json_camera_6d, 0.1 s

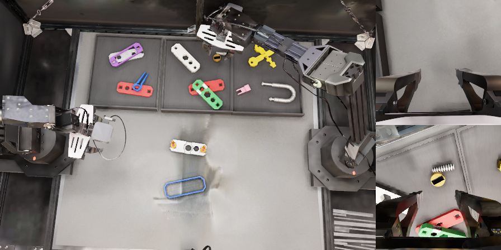R 100 -236 1089, -1 24 97, 94 34 -7, 48. L -258 42 978, 33 28 90, -17 96 -23, 51. Camera 1061, 0 -23 -97
{"right": {"position": [0.100, -0.236, 1.089], "rotation": [0.346, -0.911, 0.223, 0.938, 0.339, -0.074], "gripper": 0.048}, "left": {"position": [-0.258, 0.042, 0.978], "rotation": [0.926, 0.080, -0.368, -0.175, 0.957, -0.230], "gripper": 0.051}}

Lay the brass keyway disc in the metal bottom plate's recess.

{"right": {"position": [0.100, -0.238, 1.102], "rotation": [0.354, -0.908, 0.223, 0.935, 0.346, -0.074], "gripper": 0.049}, "left": {"position": [-0.258, 0.042, 0.977], "rotation": [0.926, 0.081, -0.368, -0.175, 0.957, -0.230], "gripper": 0.052}}
